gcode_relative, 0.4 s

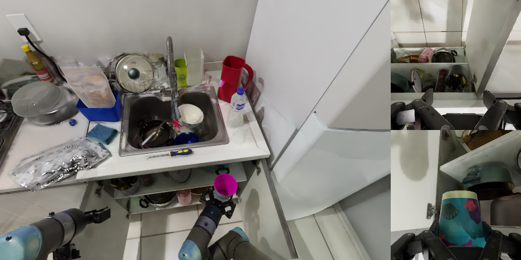R 439 -163 249, 75 -57 -33, 60 80 1, 76. L 376 309 422, 45 -2 -89, 3 100 0, 88. Camera 164 -3 1106, 58 -8 -81, -14 -99 0

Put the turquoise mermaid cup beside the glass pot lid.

T1 G91 G1 X-19.0 Y5.6 Z-21.5 A-0.6 B-0.8 C-0.4 S36.4
